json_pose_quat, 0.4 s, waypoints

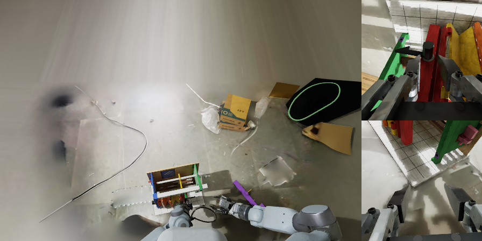R 354 -142 78, 37 67 -64, 92 -35 17, 51. L 345 14 139, 51 -8 -86, -18 96 -20, 24. Camera 41 14 1564, 50 2 -87, 1 -100 -2
{"right": {"position": [0.354, -0.142, 0.078], "rotation": [0.173, -0.726, -0.543, -0.385], "gripper": 0.051}, "left": {"position": [0.345, 0.014, 0.139], "rotation": [0.257, -0.115, 0.957, -0.075], "gripper": 0.024}}

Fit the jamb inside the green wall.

{"right": {"position": [0.378, -0.219, 0.068], "rotation": [0.150, -0.789, -0.460, -0.380], "gripper": 0.050}, "left": {"position": [0.325, 0.010, 0.173], "rotation": [0.271, -0.068, 0.951, -0.129], "gripper": 0.025}}
